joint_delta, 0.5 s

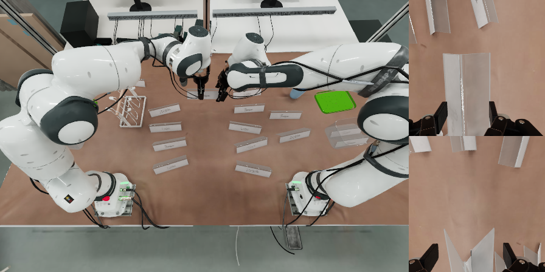R joints 29 18 13 -111 14 140 123, 468 -45 200, 0 30 -95, -100 1 1, 88. L joints -42 26 -6 -93 3 118 -137, 468 42 209, 0 1 -100, 100 -2 0, 60. Camera -53 22 936, 35 1 -94, -1 -100 -1

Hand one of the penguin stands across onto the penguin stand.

R500500500500500500500434 L500500500500500500500459
